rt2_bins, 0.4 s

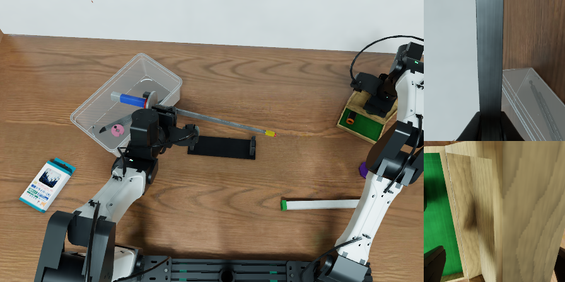R 524 -457 60, 23 -14 -96, 85 -46 27, 79. L 397 168 171, 87 -23 -44, -43 9 -90, 14. Camera -23 57 933, 41 0 -91, 4 -100 2

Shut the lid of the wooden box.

0 98 144 133 135 139 128 33 128 128 128 128 128 128 255
